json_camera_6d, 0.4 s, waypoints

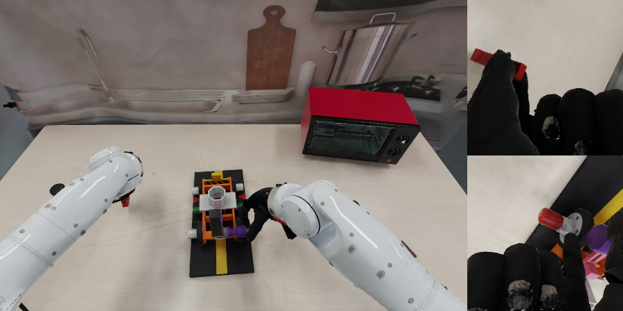R 43 193 647, -46 85 25, 8 32 -95, 35, tips -11 -131 195, -3 -180 191, -4 -127 90, 6 -125 86, 10 -127 69. L -331 106 750, -45 80 40, -15 -51 85, 3, tips -11 153 184, -12 157 173, -11 134 94, -1 132 79, 10 126 67. Camera 699, -2 -68 -73
{"right": {"position": [0.043, 0.193, 0.647], "rotation": [0.885, 0.413, 0.215, 0.082, 0.316, -0.945], "gripper": 0.035, "thumb": [-0.011, -0.131, 0.195], "index": [-0.003, -0.180, 0.191], "middle": [-0.004, -0.127, 0.090], "ring": [0.006, -0.125, 0.086], "little": [0.010, -0.127, 0.069]}, "left": {"position": [-0.331, 0.106, 0.750], "rotation": [-0.879, -0.321, -0.353, -0.154, -0.510, 0.847], "gripper": 0.003, "thumb": [-0.011, 0.153, 0.184], "index": [-0.012, 0.157, 0.173], "middle": [-0.011, 0.134, 0.094], "ring": [-0.001, 0.132, 0.079], "little": [0.010, 0.126, 0.067]}}

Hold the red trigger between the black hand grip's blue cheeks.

{"right": {"position": [0.043, 0.193, 0.647], "rotation": [0.885, 0.413, 0.215, 0.083, 0.316, -0.945], "gripper": 0.037, "thumb": [-0.011, -0.131, 0.195], "index": [-0.003, -0.179, 0.191], "middle": [-0.004, -0.127, 0.090], "ring": [0.006, -0.125, 0.086], "little": [0.010, -0.127, 0.069]}, "left": {"position": [-0.282, 0.114, 0.738], "rotation": [-0.839, -0.130, -0.528, -0.425, -0.448, 0.787], "gripper": 0.000, "thumb": [-0.011, 0.153, 0.184], "index": [-0.012, 0.157, 0.173], "middle": [-0.011, 0.134, 0.094], "ring": [-0.001, 0.132, 0.079], "little": [0.010, 0.126, 0.067]}}
